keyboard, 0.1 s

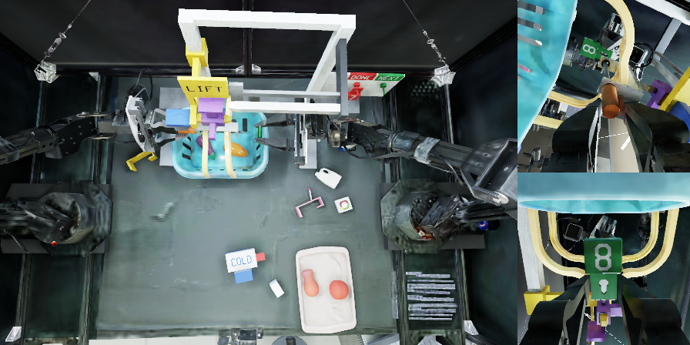R 33 692 189, -100 8 1, -1 0 -100, 25. L -154 692 194, 100 1 -1, 2 -92 40, 16. Camera 899, 3 99 14, 100 -3 0

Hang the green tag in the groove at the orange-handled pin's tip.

R> a4 w1 x25 L> x16
